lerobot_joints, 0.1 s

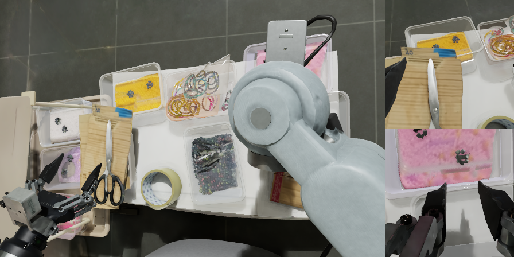R joints -7 53 -32 87 129 -42 77, 556 -190 104, 25 -3 -97, -8 -100 1, 29. L joints 82 -39 -18 -138 -60 30 -39, 412 202 216, 80 -14 -59, -15 -99 3, 92. Camera 448 -200 700, 4 33 -94, 1 -94 -33
{"right_j1.pos": -7.4, "right_j2.pos": 52.8, "right_j3.pos": -31.8, "right_j4.pos": 87.0, "right_j5.pos": 129.2, "right_j6.pos": -42.1, "right_j7.pos": 76.8, "right_grip.pos": 31, "left_j1.pos": 82.2, "left_j2.pos": -39.4, "left_j3.pos": -18.0, "left_j4.pos": -137.5, "left_j5.pos": -60.4, "left_j6.pos": 30.4, "left_j7.pos": -39.3, "left_grip.pos": 100}

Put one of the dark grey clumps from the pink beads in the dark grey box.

{"right_j1.pos": -3.0, "right_j2.pos": 55.6, "right_j3.pos": -38.0, "right_j4.pos": 78.0, "right_j5.pos": 129.1, "right_j6.pos": -42.6, "right_j7.pos": 72.1, "right_grip.pos": 30, "left_j1.pos": 82.2, "left_j2.pos": -39.4, "left_j3.pos": -18.0, "left_j4.pos": -137.5, "left_j5.pos": -60.4, "left_j6.pos": 30.4, "left_j7.pos": -39.3, "left_grip.pos": 100}
